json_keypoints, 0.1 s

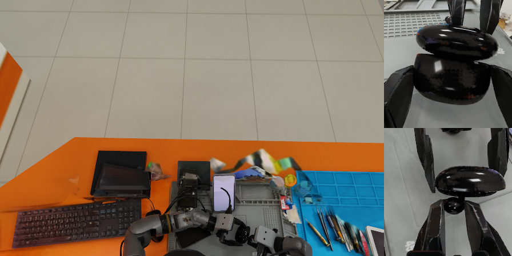R 153 -197 50, 18 65 -74, 94 -32 -6, 17. L 175 -167 29, -25 -92 -31, -97 23 9, 61. Camera 30 -11 1066, 47 2 -88, 3 -100 -1
{"right": {"points": [131.5, -275.4, 138.3, 135.7, -191.2, 51.0, 170.5, -203.2, 48.9]}, "left": {"points": [204.7, -56.8, 66.0, 135.9, -158.0, 33.0, 214.6, -176.5, 25.6]}}

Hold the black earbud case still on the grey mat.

{"right": {"points": [133.2, -271.6, 136.0, 143.9, -190.8, 47.3, 163.7, -197.5, 46.1]}, "left": {"points": [204.7, -56.8, 65.9, 141.2, -159.2, 32.5, 209.3, -175.3, 26.1]}}
